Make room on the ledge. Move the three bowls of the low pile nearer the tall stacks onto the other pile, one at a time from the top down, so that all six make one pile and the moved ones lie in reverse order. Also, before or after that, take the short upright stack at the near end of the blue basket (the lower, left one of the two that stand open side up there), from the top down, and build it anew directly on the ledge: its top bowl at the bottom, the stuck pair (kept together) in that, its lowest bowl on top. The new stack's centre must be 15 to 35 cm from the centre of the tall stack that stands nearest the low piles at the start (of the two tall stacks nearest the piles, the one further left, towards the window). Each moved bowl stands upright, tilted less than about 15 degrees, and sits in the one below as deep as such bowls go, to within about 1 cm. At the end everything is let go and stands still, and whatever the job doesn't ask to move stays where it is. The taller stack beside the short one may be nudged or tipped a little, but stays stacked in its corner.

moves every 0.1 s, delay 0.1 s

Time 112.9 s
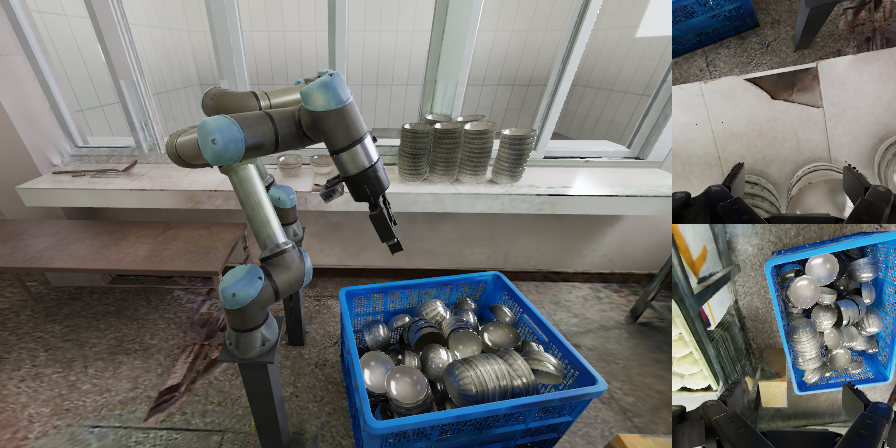C531 R533583373546589498506499600087 L485605625507600506401507491088

L458535548492446485500
L456530542493452486500
L460525533495460488500
L467518525496469491500
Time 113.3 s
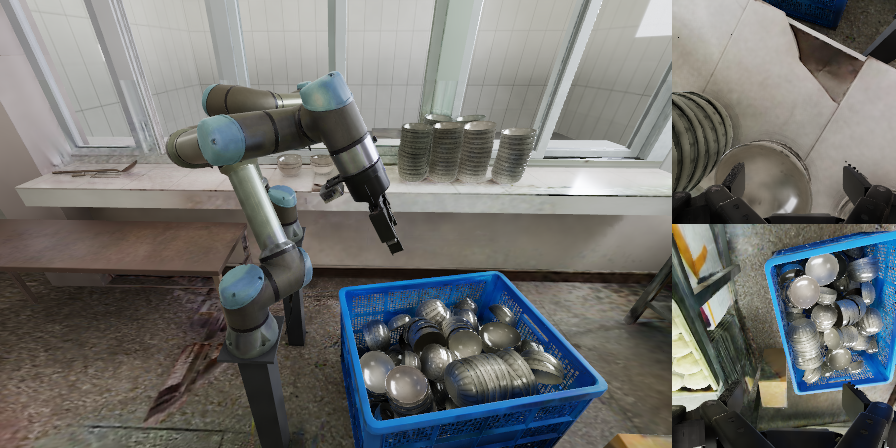C531 R533583373546589498506499600087 L470615639521598506424520438088

L479512514497481494500
L490506506498492497500
L498502501
hold
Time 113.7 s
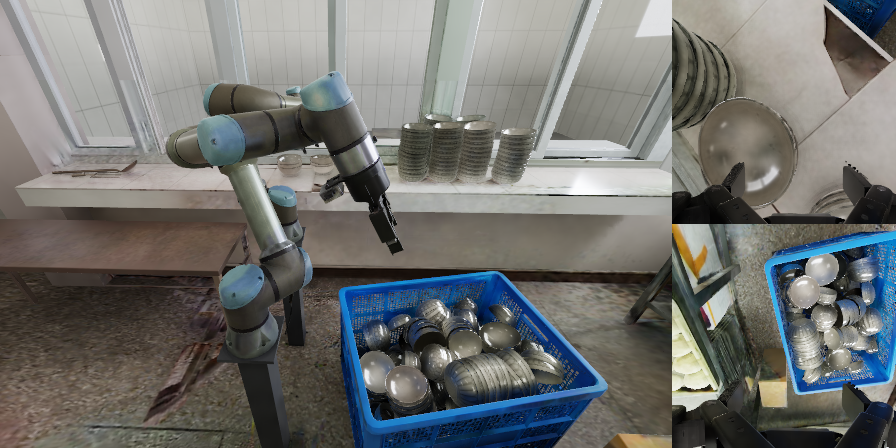C531 R533583373546589498506499600087 L466618642524597506433521429088

hold
hold
L501506501500500500460
L502511502500500500460
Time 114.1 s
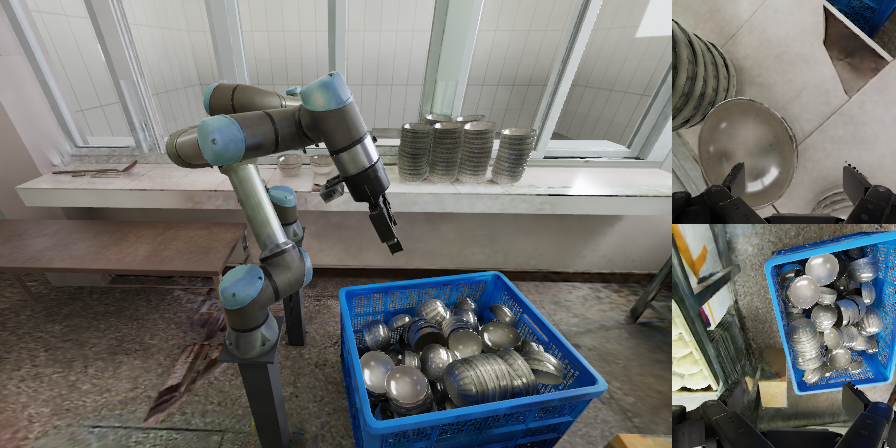C531 R533583373546589498506499600087 L467619642524597506433521429080

L503517502500500500460
L504517502500500500460
L504517501500500500468
L504516502500500500479
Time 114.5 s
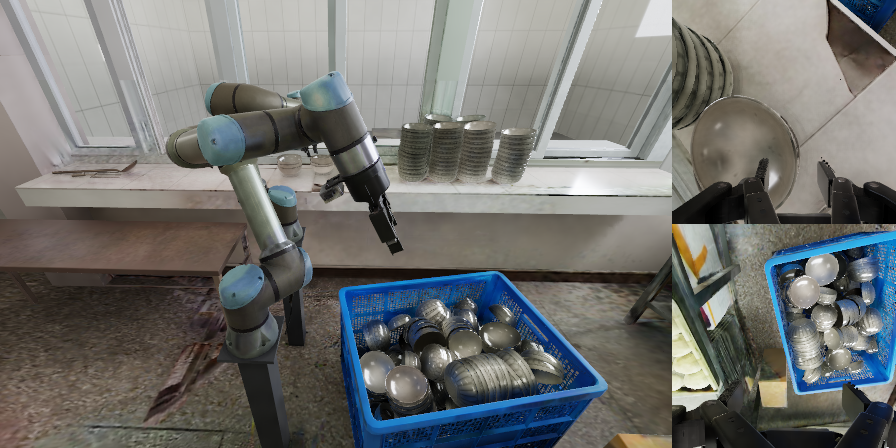C531 R533583373546589498506499600087 L468624643524597507433521429031

L503517502500500500492
L503516502
L502510501500500500474
L501504500500500500474
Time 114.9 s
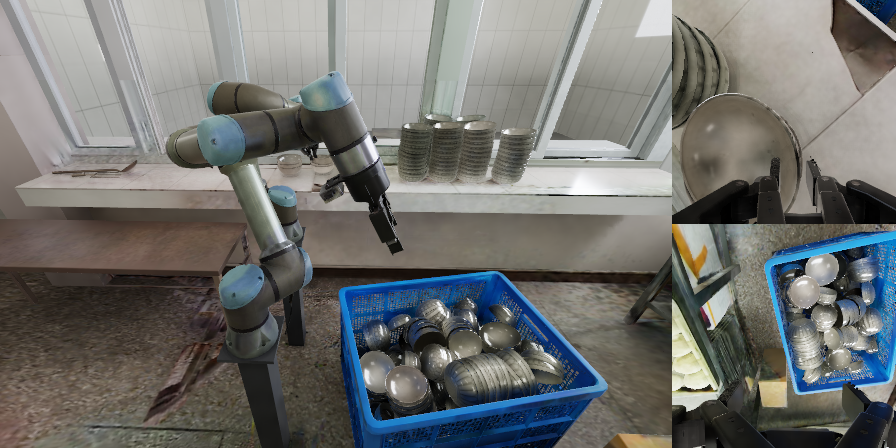C531 R533583373546589498506499600087 L469629643524597507433521429019

L500501500500500500474
L500501500500500500488
L500501500500500500495
L500501499500500500495
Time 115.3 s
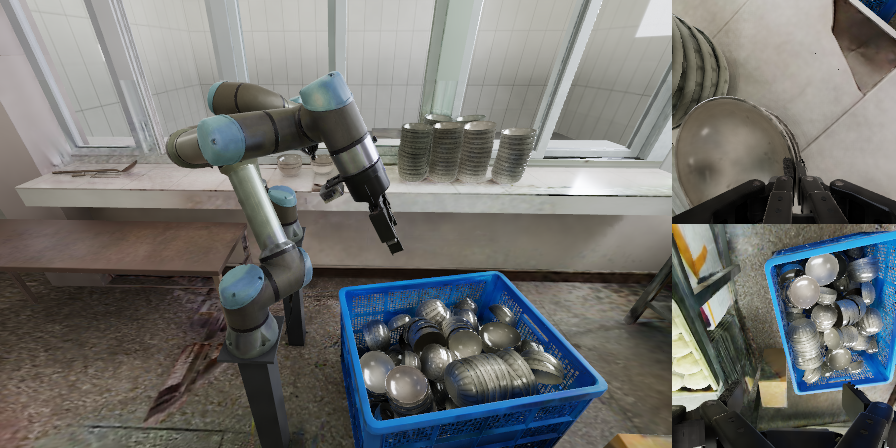C531 R533583373546589498506499600087 L469629644524597507433522429005

L500501499500500501495
hold
hold
hold
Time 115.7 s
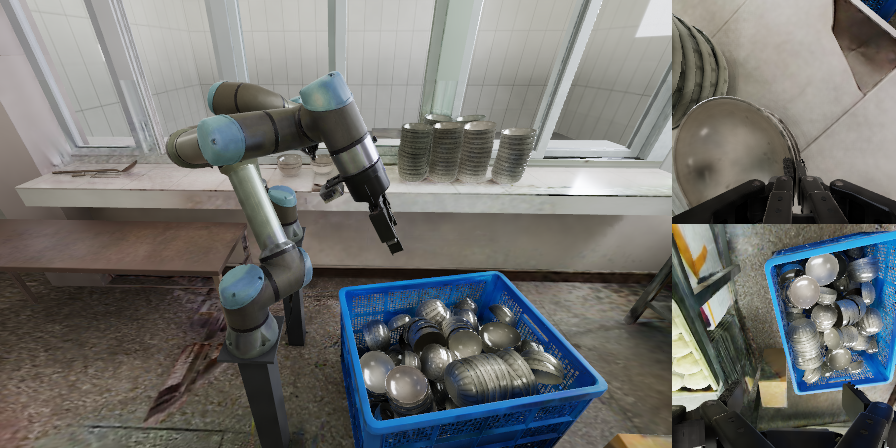C531 R533583373546589498506499600087 L469629643523597507433521429005

hold
L498494500
L498488500
L498483500
L498482500
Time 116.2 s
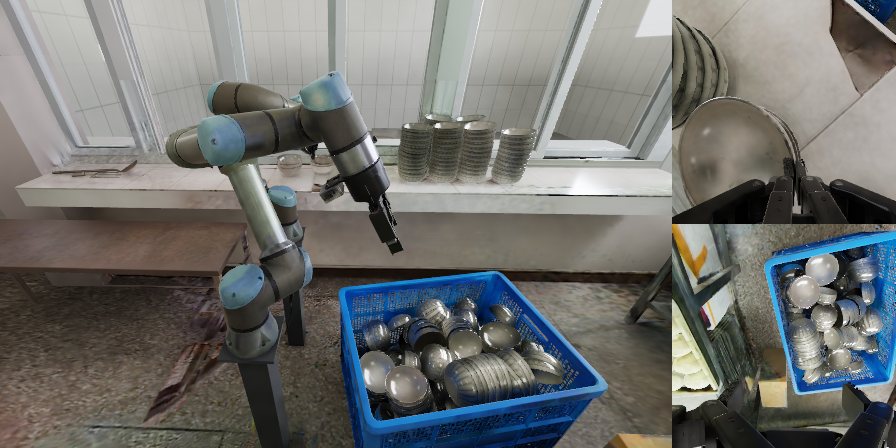C531 R533583373546589498506499600087 L468626643523597506433520429005

L498481500
L498481500
L498481500
L497482500
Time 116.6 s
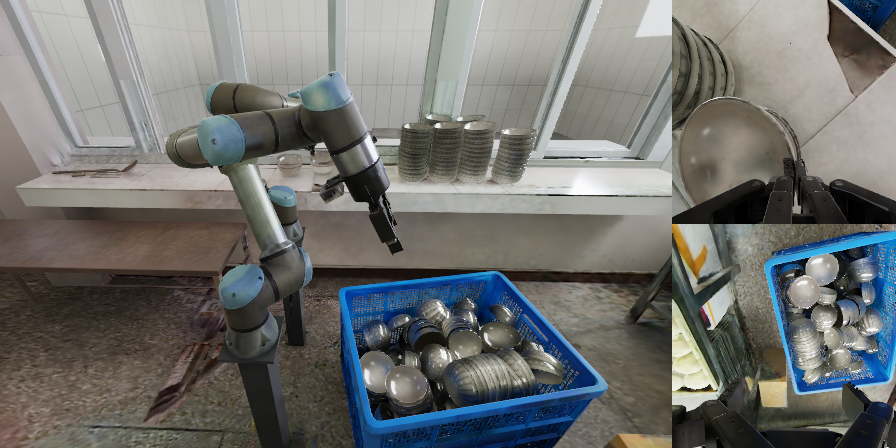C531 R533583373546589498506499600087 L468620643523597506433520429005

L498486501
L499492501
L500497501
L500498500
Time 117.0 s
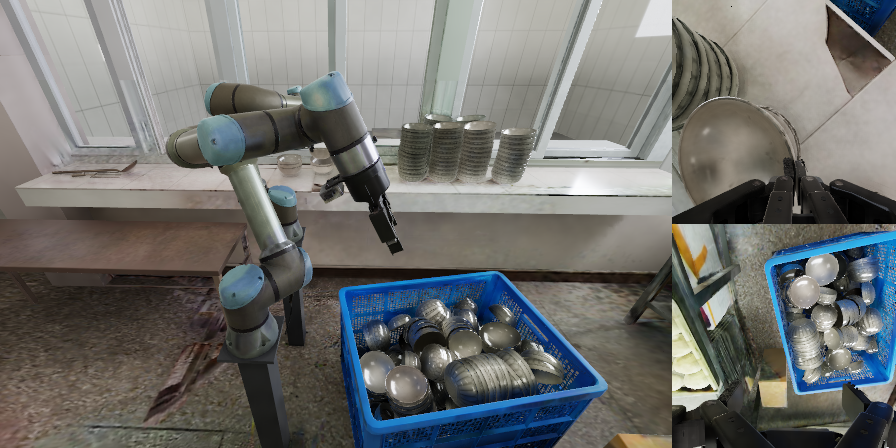C531 R533583373546589498506499600087 L467617643523597506433521429005

L500498500
L501498500
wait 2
L487494501501499499496
L454483499504496499496
L413470494507492499496
L390462483510489500496
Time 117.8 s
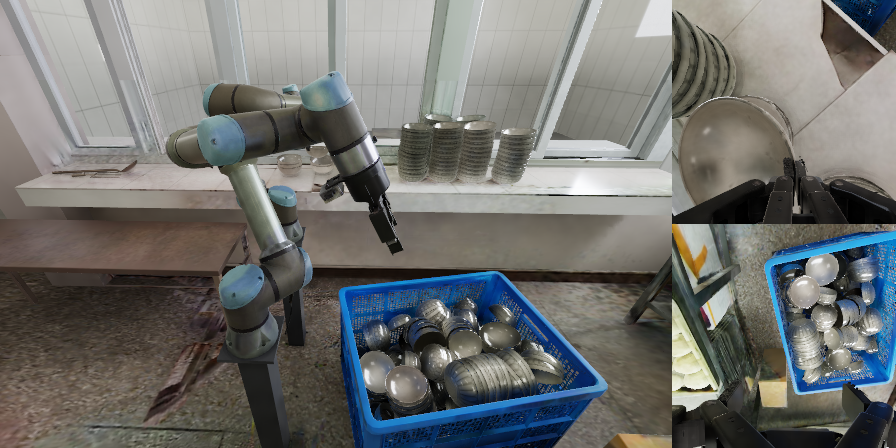C531 R533583373546589498506499600087 L453612642523597511436524427005

L396464475509490501496
L427473476507493501496
L466488487503497501496
L491496496
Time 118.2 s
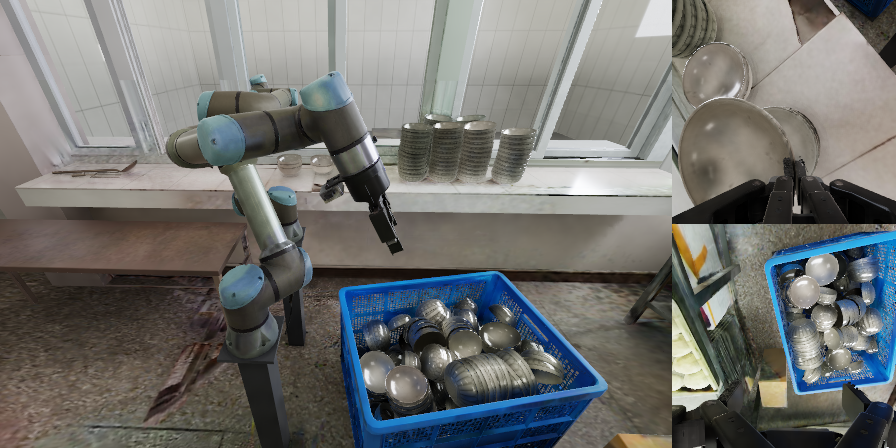C531 R533583373546589498506499600087 L424602635521595522443530424005

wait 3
L500506500
L500512500
L500517501
L500517501
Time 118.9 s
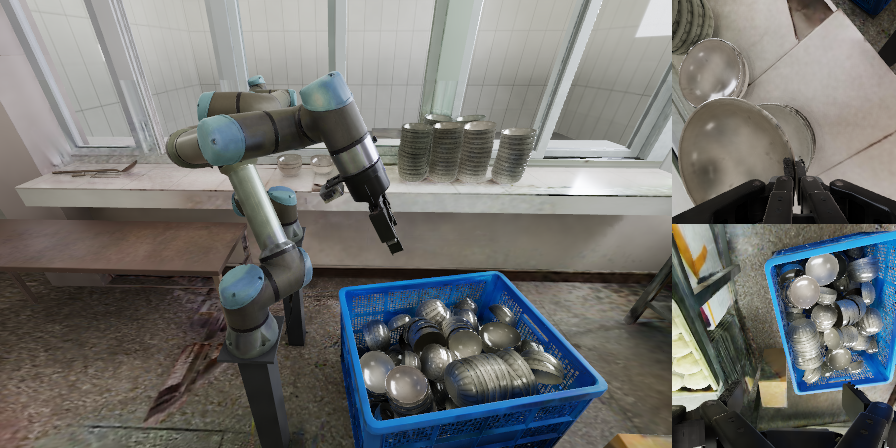C531 R533583373546589498506499600087 L424605635521595522443530424005

L500517501
L500517501
L500517501
L500512501
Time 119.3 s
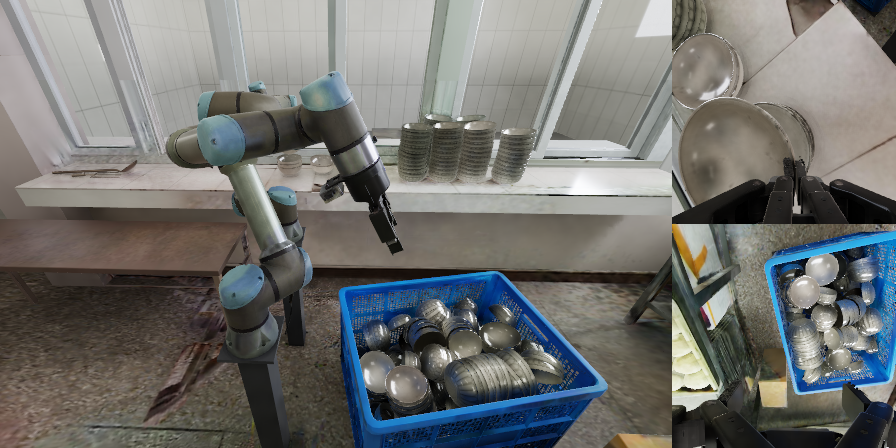C531 R533583373546589498506499600087 L424611635521595522443530424005

L500513500
L500514501
L500518501
L500517501
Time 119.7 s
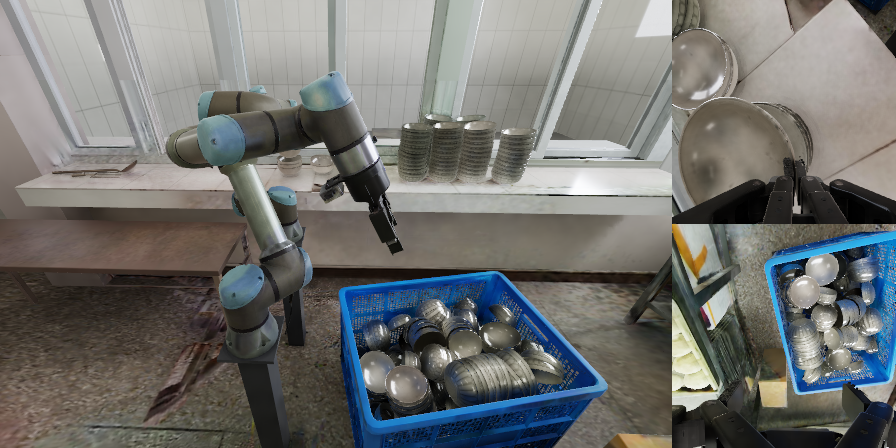C531 R533583373546589498506499600087 L424617635521595522443530424005

L500517500
L499516500
L499515501
L499513501
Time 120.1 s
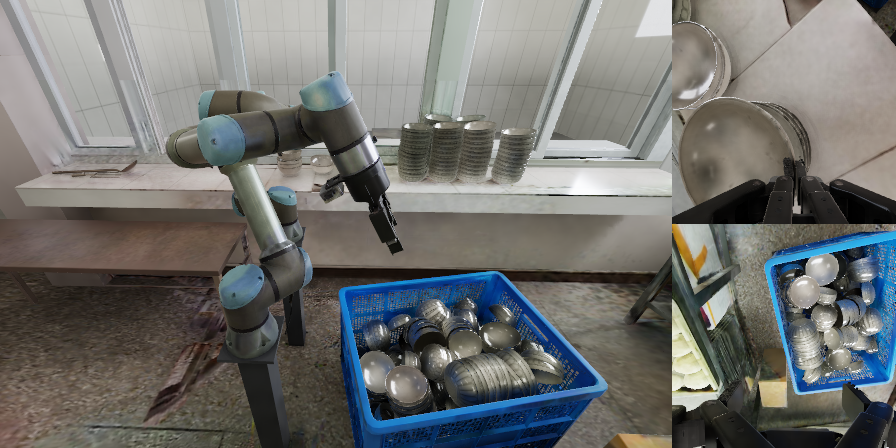C531 R533583373546589498506499600087 L424621635521595522443530424005

L500512501
L500510500
L500507500500500500522
L500503500500500500522
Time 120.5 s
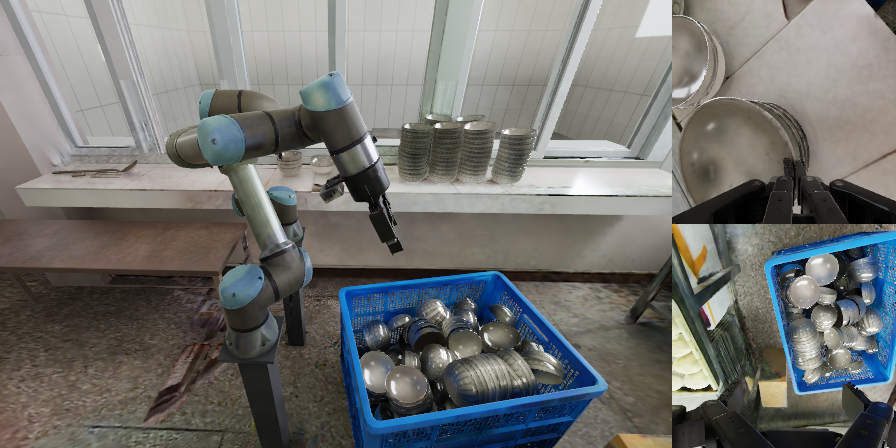C531 R533583373546589498506499600087 L424625635521595522443530424005

L500501500500500500522
L500501500500500500512
hold
hold
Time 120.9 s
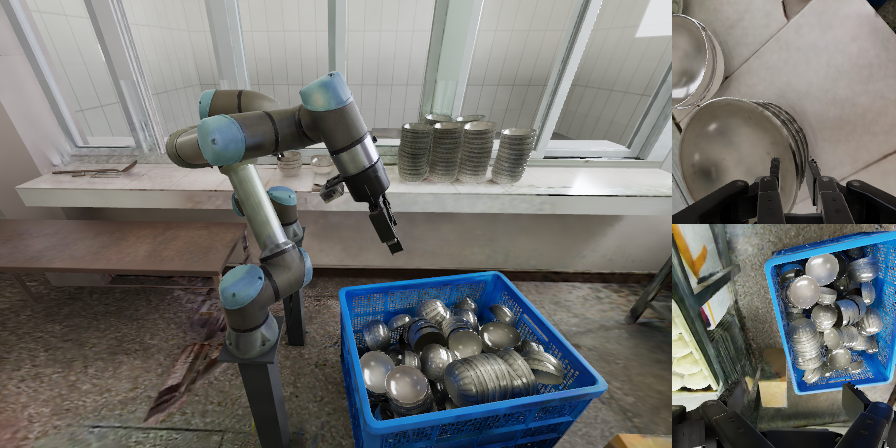C531 R533583373546589498506499600087 L424625635521595522443530424027

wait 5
L500494499
L499489498
L498483498
L497482498
L497482498
L498486498
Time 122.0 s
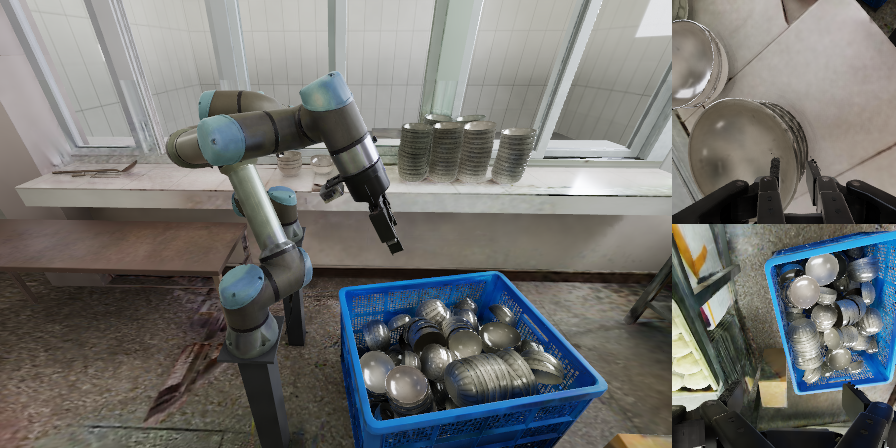C531 R533583373546589498506499600087 L423619634520595522443530424027

L499492499
L500497500
hold
hold
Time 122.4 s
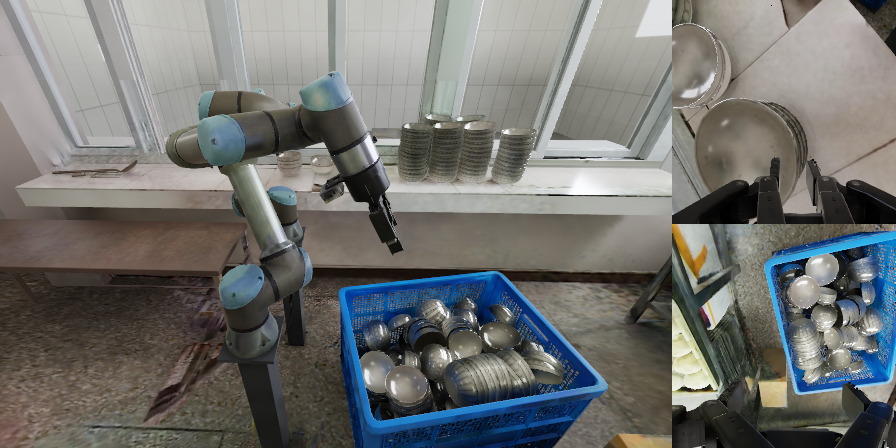C531 R533583373546589498506499600087 L423618634521595522443530424027

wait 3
L515494504501501501500
L548484512504502502500
L579475517507504502500
L575476514507503501500
L541487506504502500500
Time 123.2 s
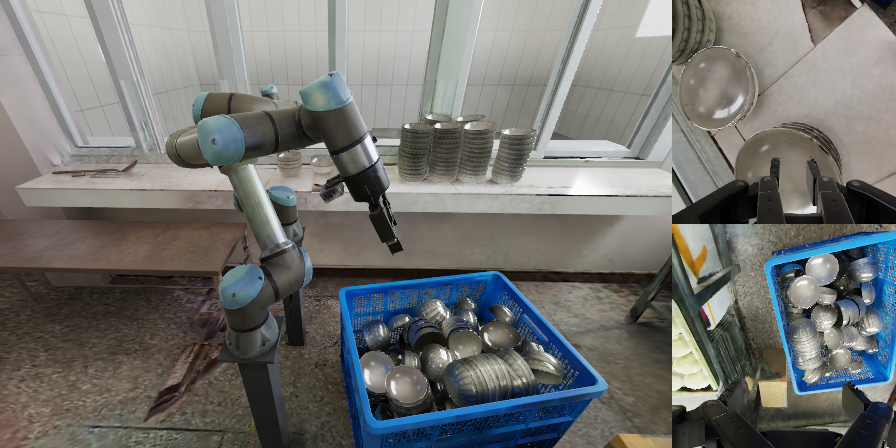C531 R533583373546589498506499600087 L444611639520594528440534428027

L511496501
hold
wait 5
L513510503501500501500
L540532507503501501500
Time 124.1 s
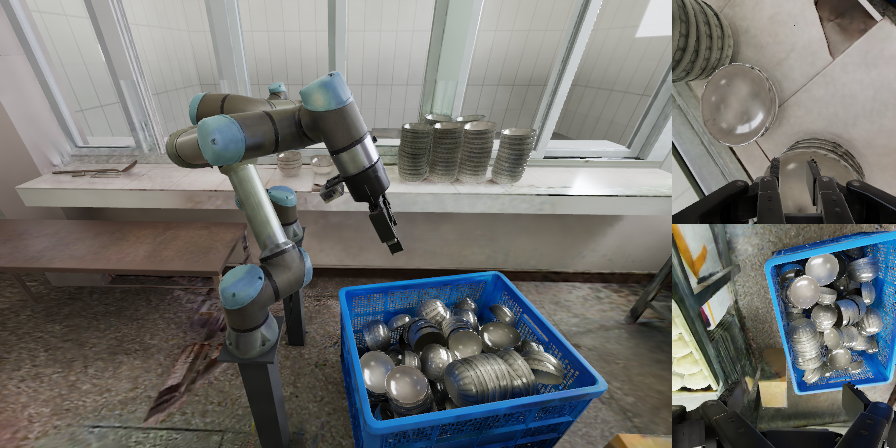C531 R533583373546589498506499600087 L450612640520594530439535429027

L565552506505503501500
L562549501504503501500
L534527499
L509507500
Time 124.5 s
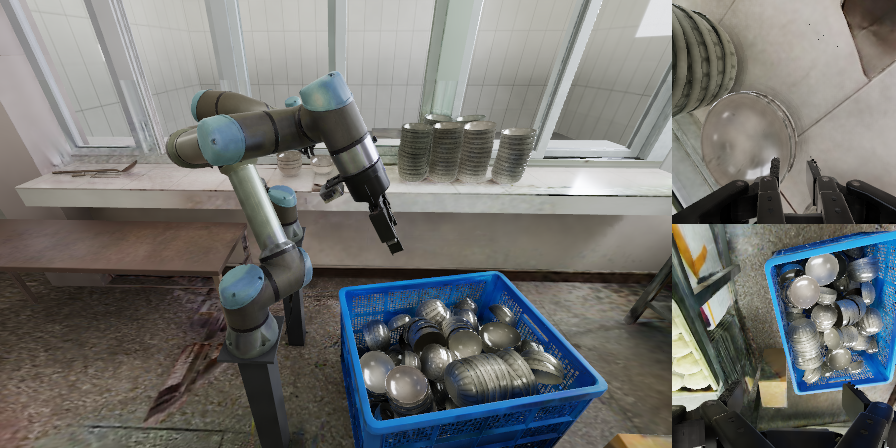C531 R533583373546589498506499600087 L467625641519592533437537432027

hold
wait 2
L501506502
L503511504
L504516505
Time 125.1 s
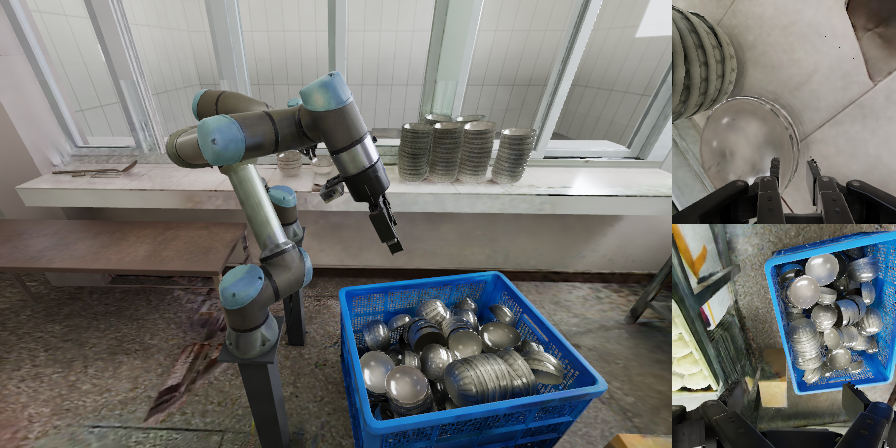C531 R533583373546589498506499600087 L467628642519592533437537432027

L503516505
L503517505
L503516505
L503517505
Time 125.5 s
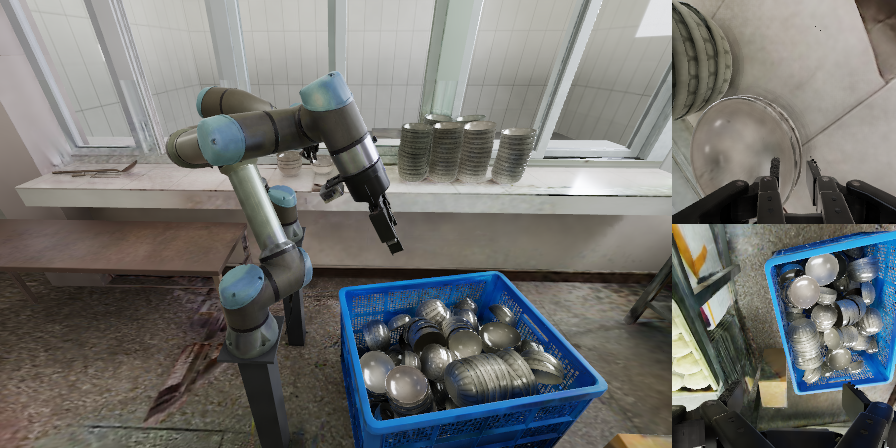C531 R533583373546589498506499600087 L468633643519592533437537432027

L503515505
L502510503500500500474
L501504501500500500474
L500501500500500500474
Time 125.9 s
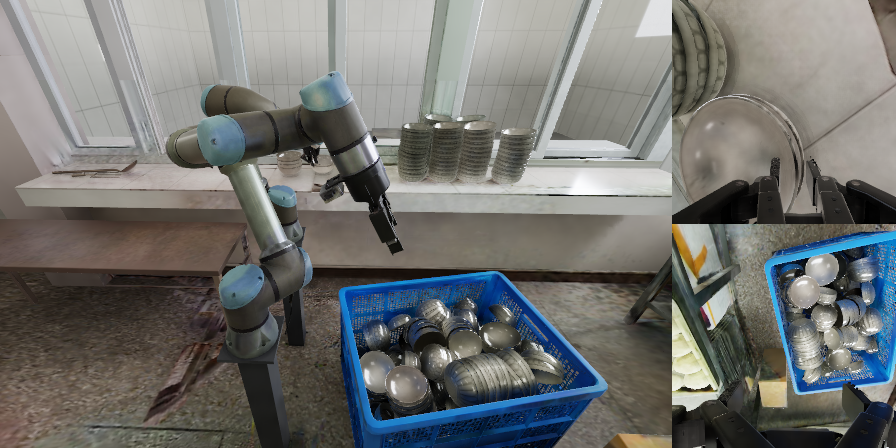C531 R533583373546589498506499600087 L469636644519592533437537432012

L500500500500500500488
hold
hold
hold
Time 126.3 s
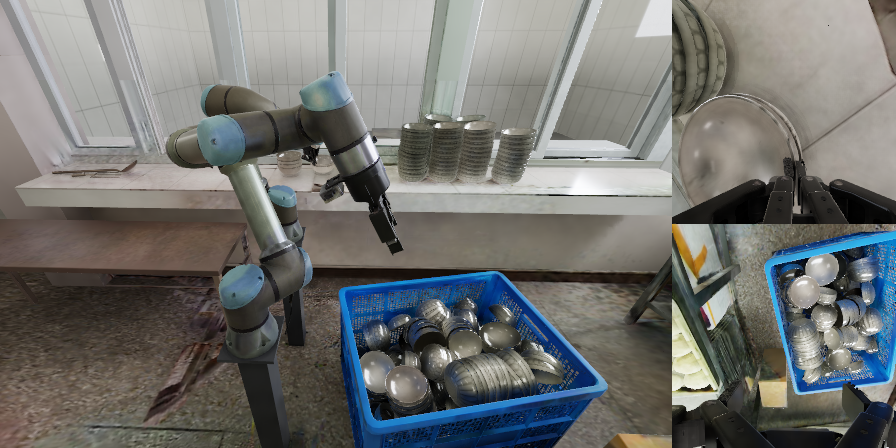C531 R533583373546589498506499600087 L469636644519592533437537432004

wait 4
L499494500
L499488499
L498483500
L498483500
L498483500
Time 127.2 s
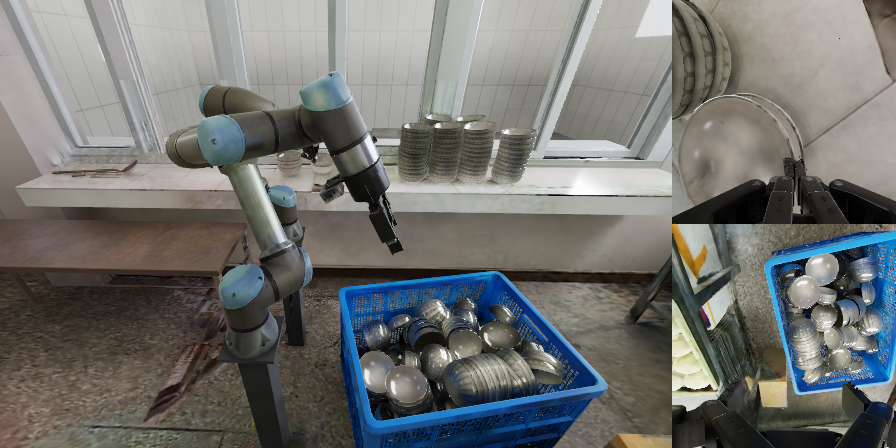C531 R533583373546589498506499600087 L468631644519593533437537432004

L498482500
L498482500
L498482500
L499487500
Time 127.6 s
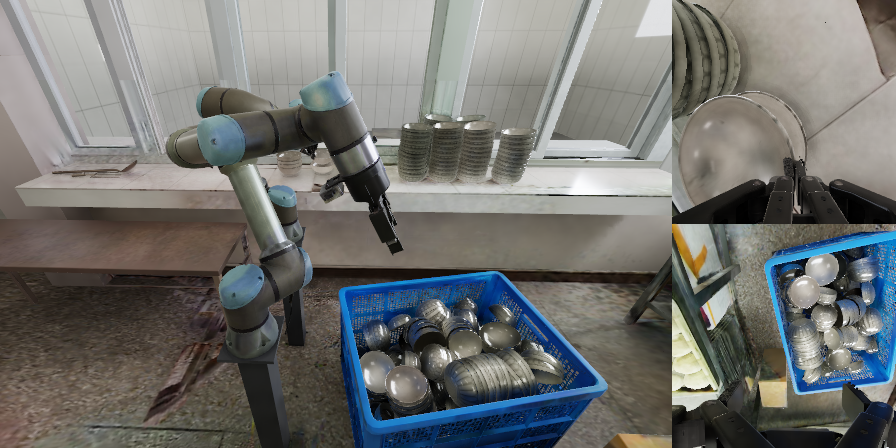C531 R533583373546589498506499600087 L468625644519593533437537432004

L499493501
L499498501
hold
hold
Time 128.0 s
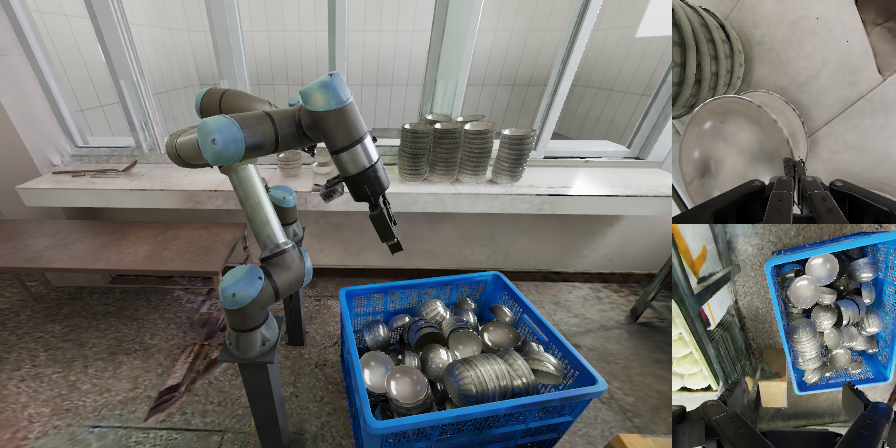C531 R533583373546589498506499600087 L468624644519592533437537432004

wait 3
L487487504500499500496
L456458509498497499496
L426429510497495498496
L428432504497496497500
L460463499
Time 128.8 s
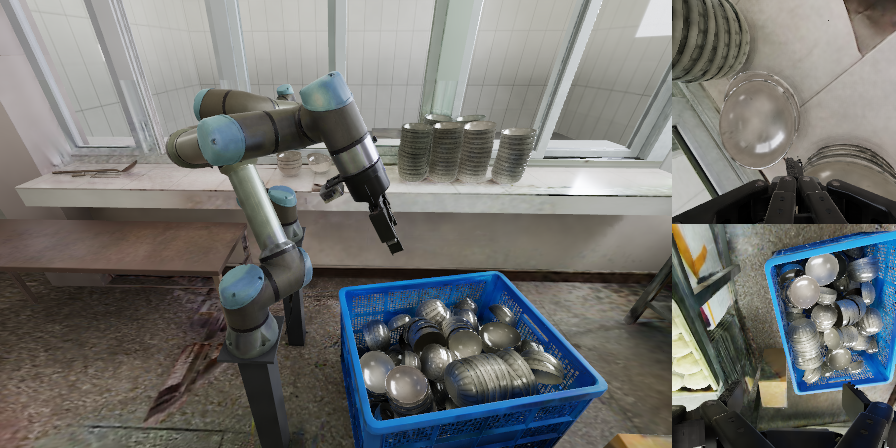C531 R533583373546589498506499600087 L447605647520593531441537428000

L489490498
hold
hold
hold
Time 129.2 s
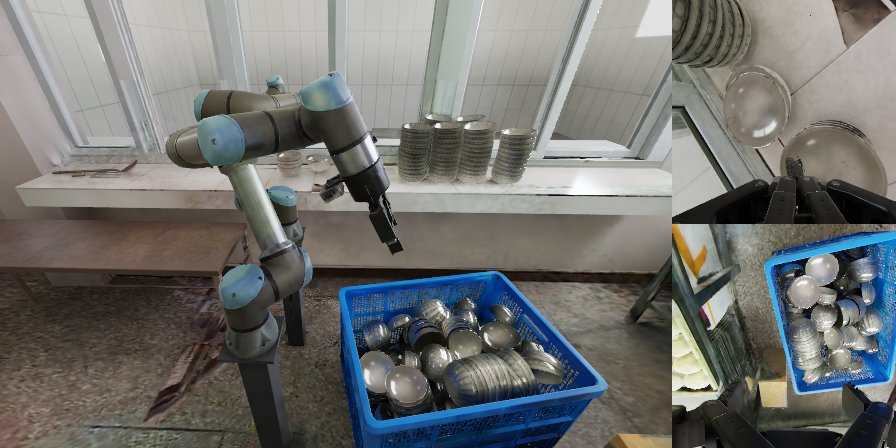C531 R533583373546589498506499600087 L445602646520593531441537428000

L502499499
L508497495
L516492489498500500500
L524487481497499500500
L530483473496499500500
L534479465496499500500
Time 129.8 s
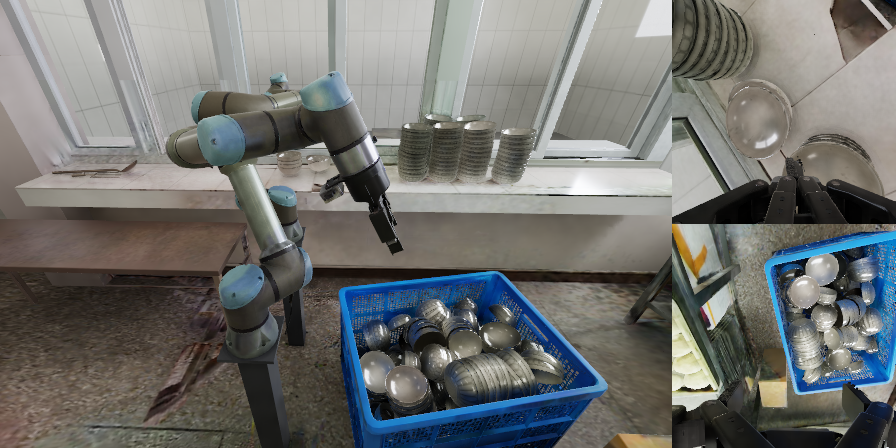C531 R533583373546589498506499600087 L452598640520594528442535426000

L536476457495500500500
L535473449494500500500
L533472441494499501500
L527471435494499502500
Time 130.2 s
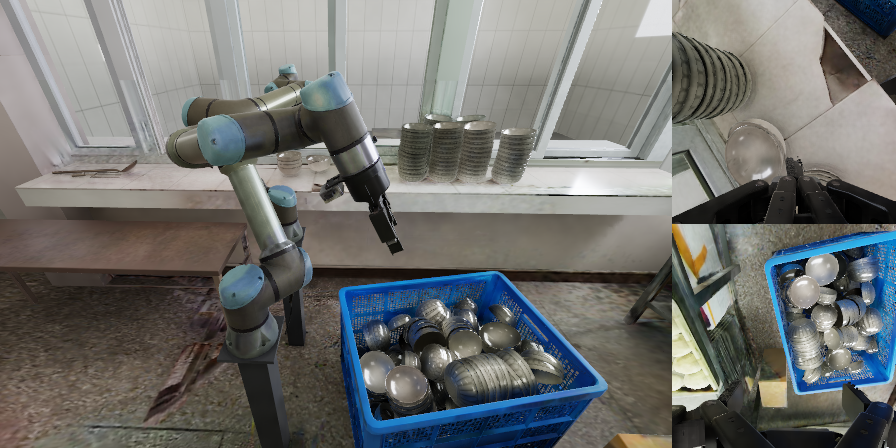C531 R533583373546589498506499600087 L465589623520596521442529424000

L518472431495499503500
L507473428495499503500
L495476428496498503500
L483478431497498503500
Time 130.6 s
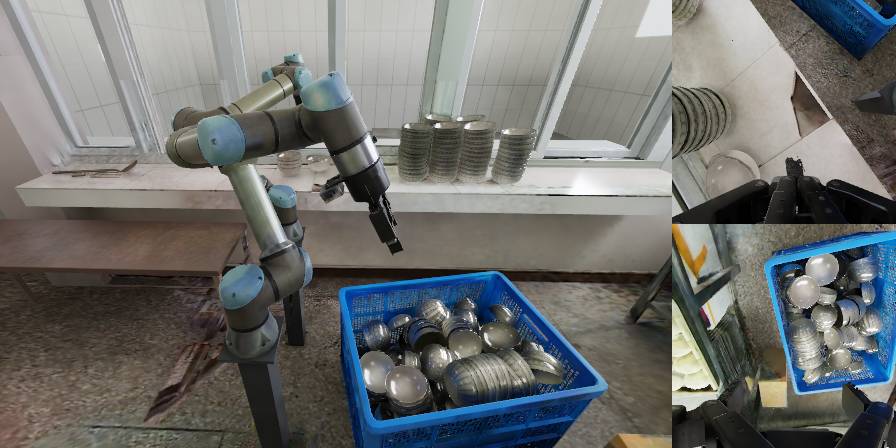C531 R533583373546589498506499600087 L469580597516598515442522421000

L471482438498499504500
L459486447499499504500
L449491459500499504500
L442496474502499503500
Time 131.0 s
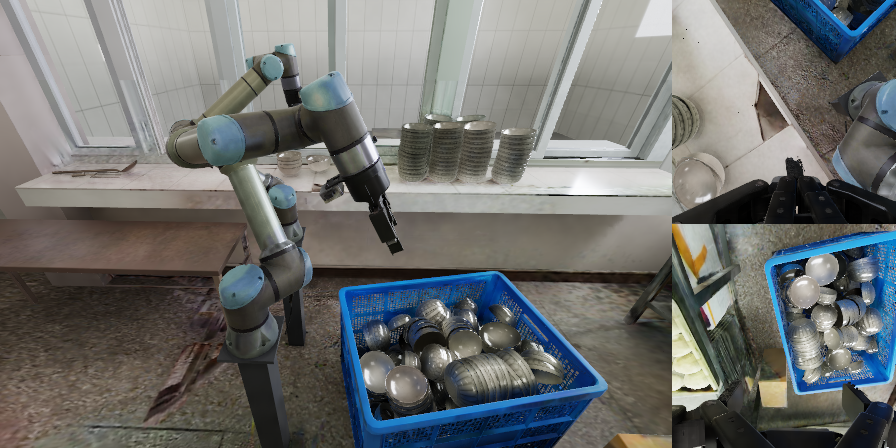C531 R533583373546589498506499600087 L453574576510599514443517420000

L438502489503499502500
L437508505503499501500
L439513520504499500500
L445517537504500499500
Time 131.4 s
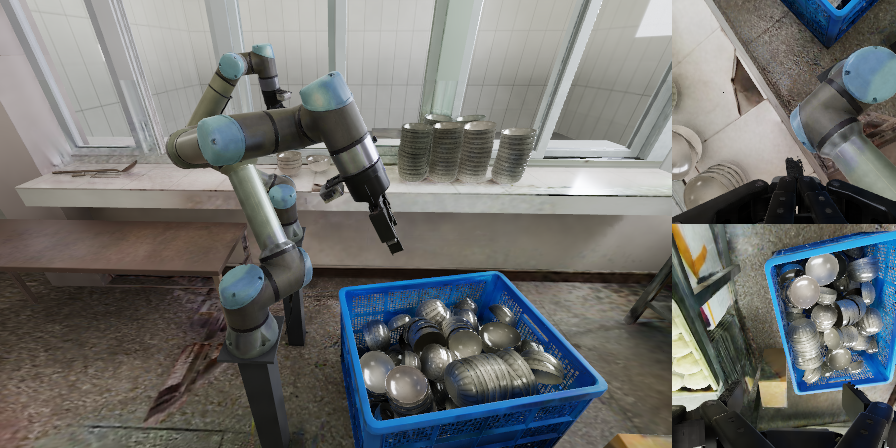C531 R533583373546589498506499600087 L433576576509598517443519420000

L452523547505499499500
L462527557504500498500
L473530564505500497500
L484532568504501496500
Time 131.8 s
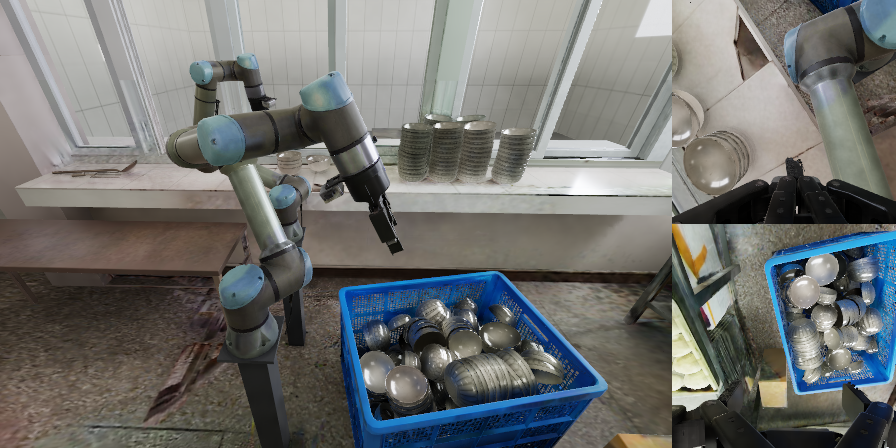C531 R533583373546589498506499600087 L418585595510597523444525421000

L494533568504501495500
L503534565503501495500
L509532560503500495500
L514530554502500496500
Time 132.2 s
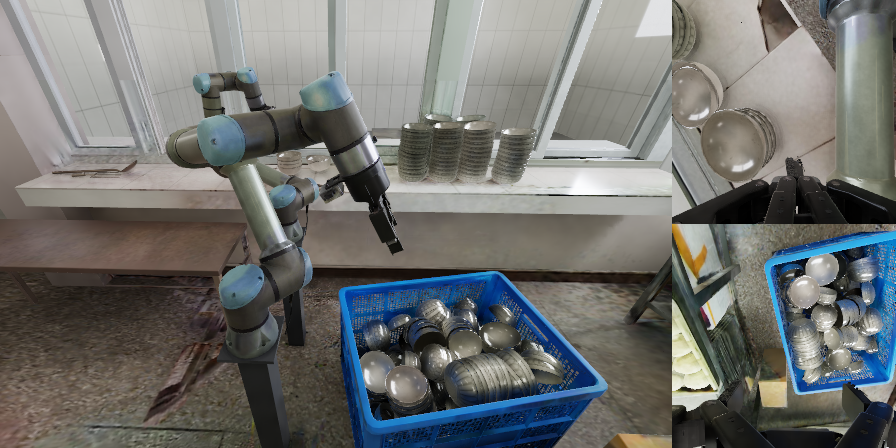C531 R533583373546589498506499600087 L418598621516595528445532423000

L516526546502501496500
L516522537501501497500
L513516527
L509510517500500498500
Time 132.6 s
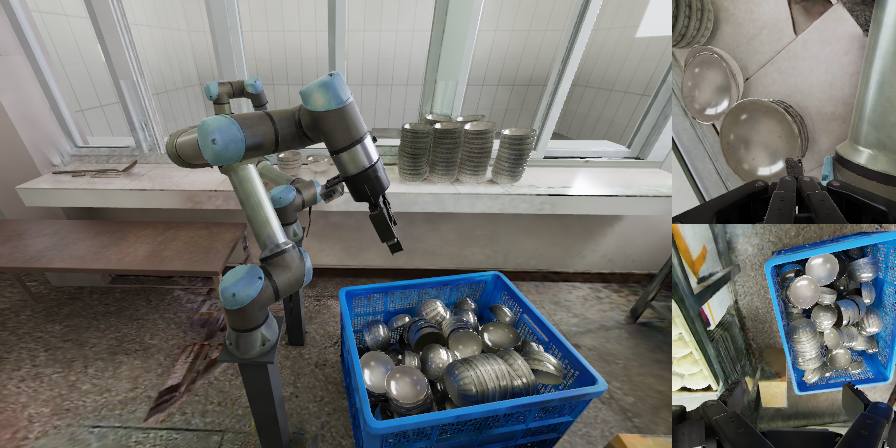C531 R533583373546589498506499600087 L423605633520594529446535424000

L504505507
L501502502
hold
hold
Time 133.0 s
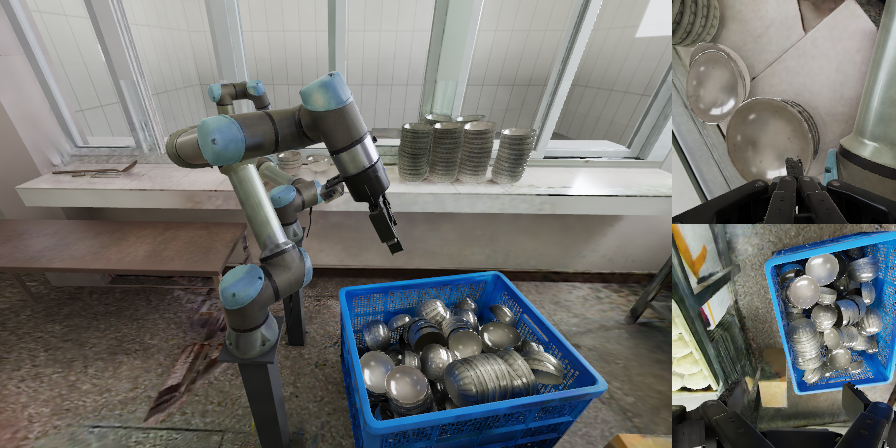C531 R533583373546589498506499600087 L424606635520593529446536424000

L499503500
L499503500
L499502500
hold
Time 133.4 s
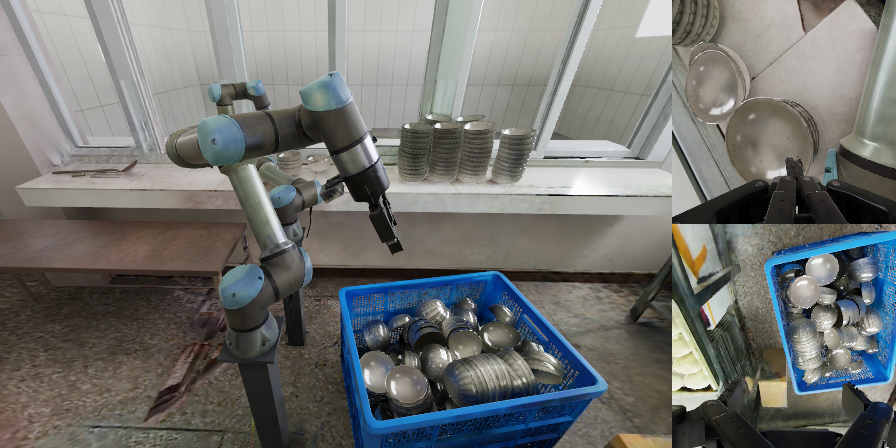C531 R533583373546589498506499600087 L424606635521593529446536424000

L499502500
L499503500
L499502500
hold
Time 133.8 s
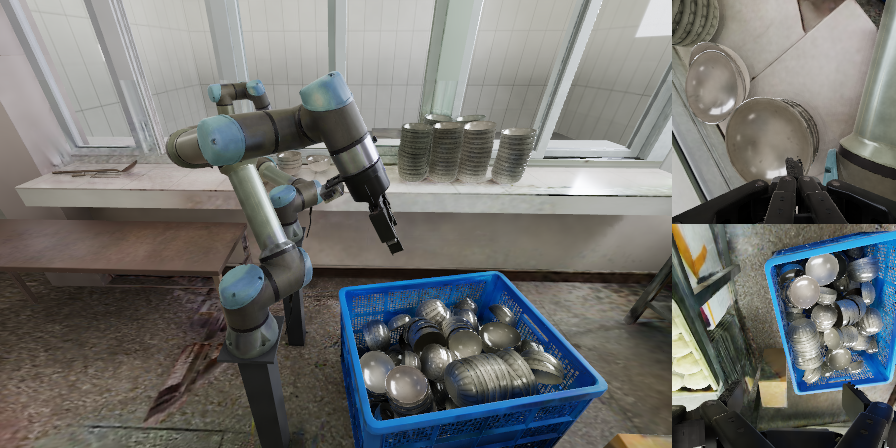C531 R533583373546589498506499600087 L424606635520593529446536424000

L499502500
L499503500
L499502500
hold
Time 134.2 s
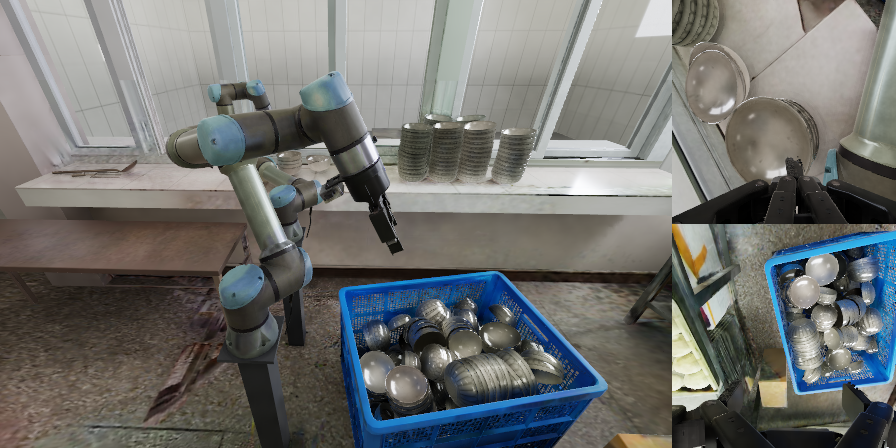C531 R533583373546589498506499600087 L424606635521593529446536424000

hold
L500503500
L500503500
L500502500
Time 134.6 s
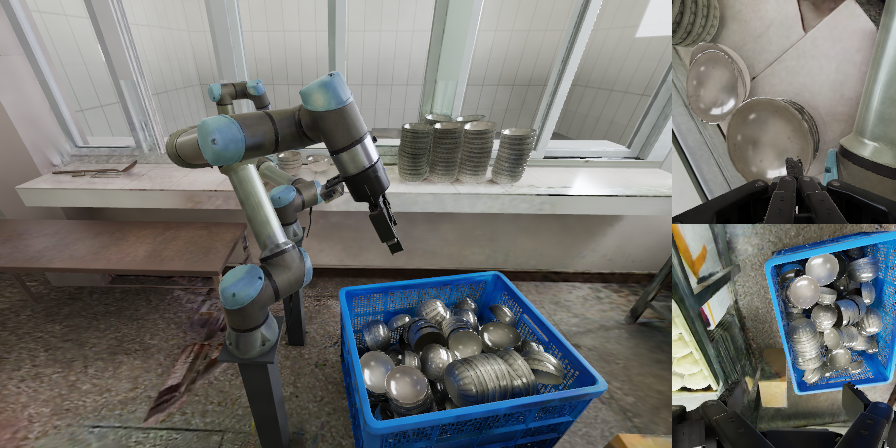C531 R533583373546589498506499600087 L424606635521593529446536424000

hold
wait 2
L500501499
L501499497500501500500
L502497493500503501500
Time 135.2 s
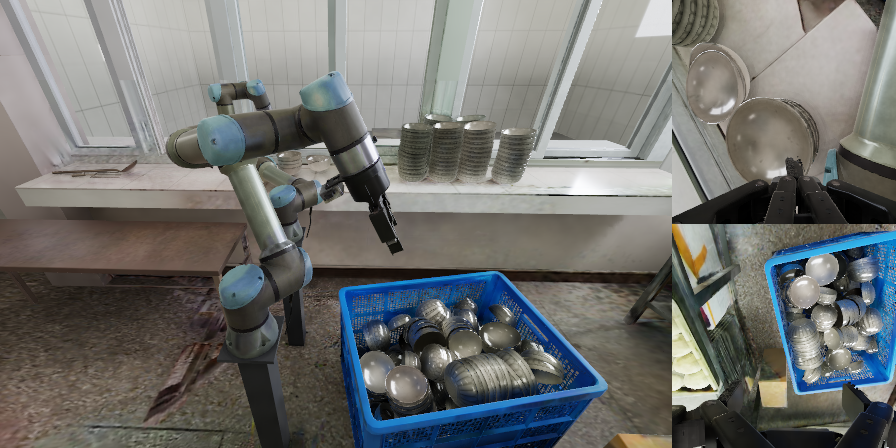C531 R533583373546589498506499600087 L424606635521593529445536424000

L504492489500506502500
L506489484500507502500
L508486480500509503500
L510484476501510503500
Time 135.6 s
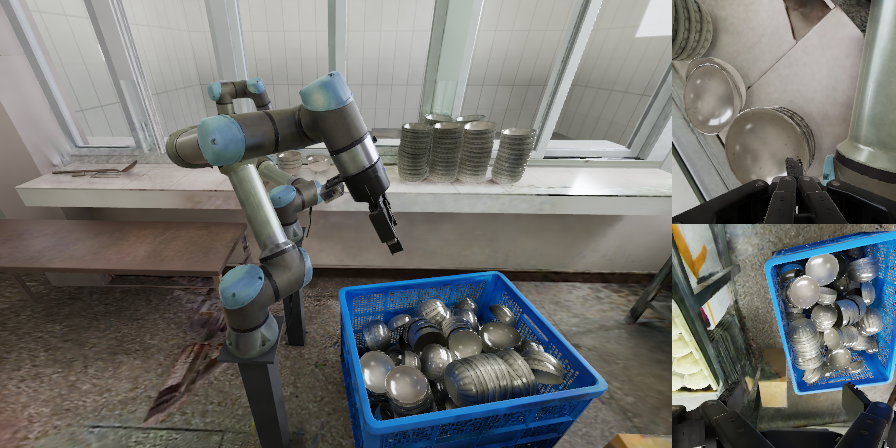C531 R533583373546589498506499600087 L426603630521594527439534429000

L512482473501512504500
L514481470501513503500
L516480468501515504500
L518479465501517504500
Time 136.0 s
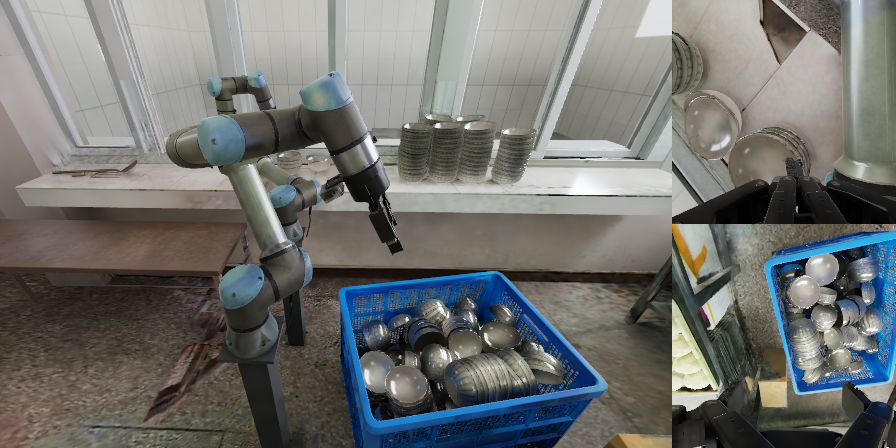C531 R533583373546589498506499600087 L430597620522595525427532440000

L521478462501518504500
L523478460501519504500
L526478459502520504500
L528479459502521504500
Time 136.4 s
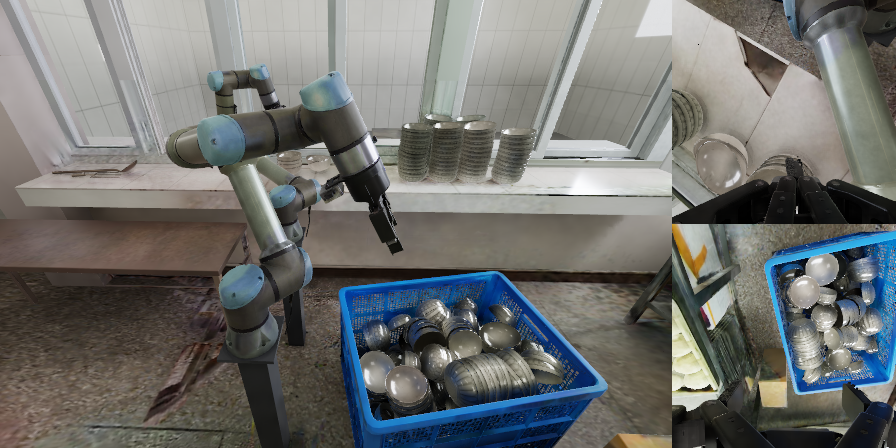C531 R533583373546589498506499600087 L438589606522595521413529459000

L531480458502522503500
L534481457502523503500
L536482456502523503500
L538483457503524503500
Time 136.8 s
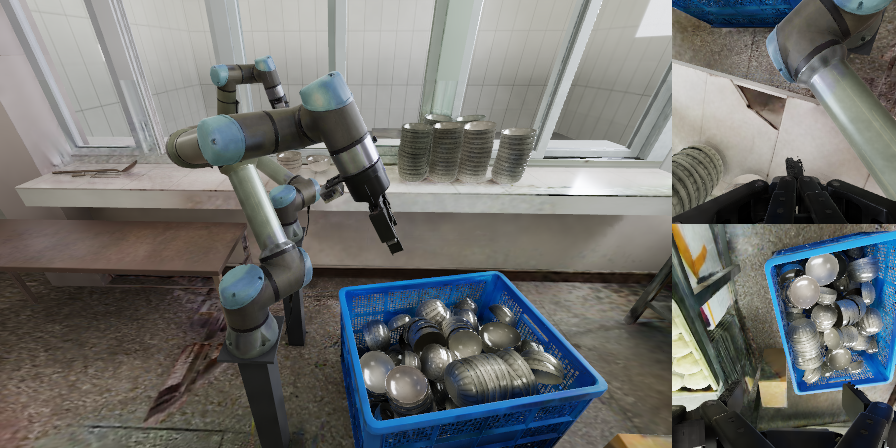C531 R533583373546589498506499600087 L450582591524596516405527486000

L540485458503524502500
L542487459503525502500
L544489459503525501500
L545491461504526501500
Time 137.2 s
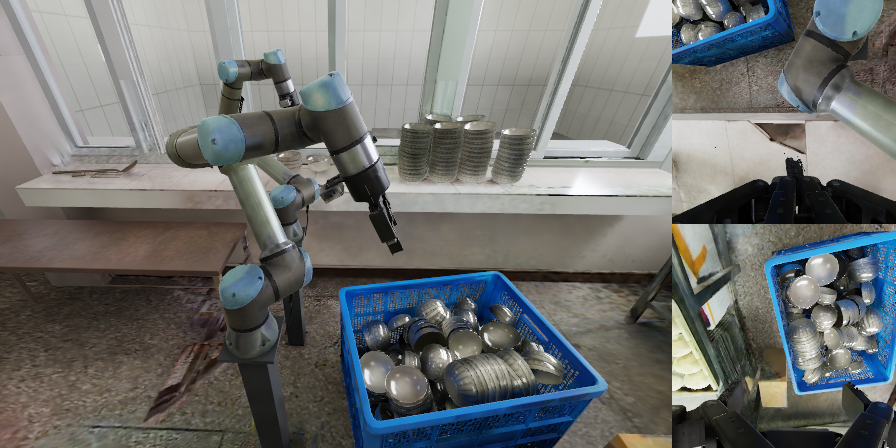C531 R533583373546589498506499600087 L467576575527596511405524521000

L546493463505526500500
L547495465505526500500
L548497467505525500500
L548498469505525499500
